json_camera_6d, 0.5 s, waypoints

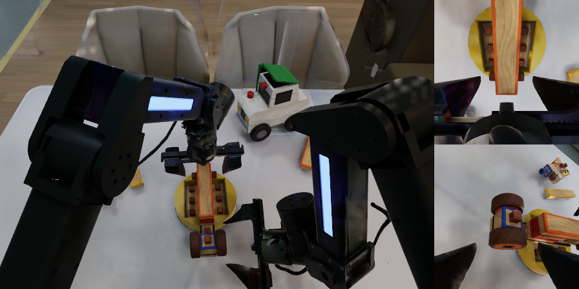R 24 199 642, -72 17 67, -7 -98 17, 77. L -30 63 737, 0 54 84, -100 6 -4, 83. Camera 702, 0 -64 -76
{"right": {"position": [0.024, 0.199, 0.642], "rotation": [-0.686, -0.080, -0.723, -0.066, -0.983, 0.172], "gripper": 0.077}, "left": {"position": [-0.030, 0.063, 0.737], "rotation": [0.077, 0.840, -0.538, -0.997, 0.064, -0.044], "gripper": 0.083}}

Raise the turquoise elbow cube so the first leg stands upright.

{"right": {"position": [0.012, 0.200, 0.653], "rotation": [-0.687, -0.080, -0.722, -0.064, -0.983, 0.170], "gripper": 0.078}, "left": {"position": [-0.031, 0.069, 0.743], "rotation": [0.079, 0.838, -0.540, -0.997, 0.064, -0.046], "gripper": 0.043}}
